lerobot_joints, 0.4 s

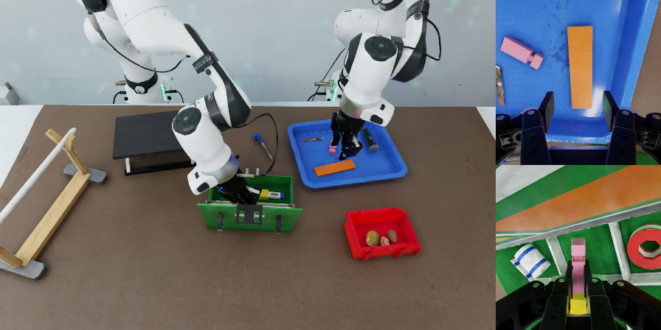R joints 18 27 13 -108 22 152 36, 578 -4 36, 11 42 -90, -36 -83 -43, 13. L joints -11 -13 -14 -145 -7 135 -119, 419 258 93, 2 -4 -100, 97 23 1, 54. Camera 1034 -25 847, -60 1 -80, 1 100 1
{"right_j1.pos": 18.3, "right_j2.pos": 27.2, "right_j3.pos": 13.4, "right_j4.pos": -108.4, "right_j5.pos": 22.2, "right_j6.pos": 151.7, "right_j7.pos": 35.5, "right_grip.pos": 15, "left_j1.pos": -10.9, "left_j2.pos": -13.1, "left_j3.pos": -14.3, "left_j4.pos": -145.0, "left_j5.pos": -6.9, "left_j6.pos": 134.6, "left_j7.pos": -118.7, "left_grip.pos": 61}

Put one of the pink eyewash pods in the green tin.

{"right_j1.pos": 17.6, "right_j2.pos": 29.1, "right_j3.pos": 14.2, "right_j4.pos": -107.1, "right_j5.pos": 23.3, "right_j6.pos": 152.6, "right_j7.pos": 33.1, "right_grip.pos": 0, "left_j1.pos": -10.4, "left_j2.pos": -11.7, "left_j3.pos": -14.6, "left_j4.pos": -143.1, "left_j5.pos": -3.7, "left_j6.pos": 132.2, "left_j7.pos": -122.3, "left_grip.pos": 62}
